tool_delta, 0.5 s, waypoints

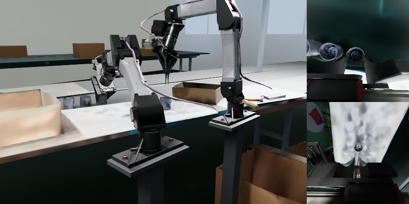R 57 156 1188, -31 91 -26, -65 0 76, 14. L -257 302 1313, -46 64 61, 80 0 61, 53. Camera 331, 0 24 97, 100 0 0

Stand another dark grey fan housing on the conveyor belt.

R498503506500501501499 L501501501500501500519
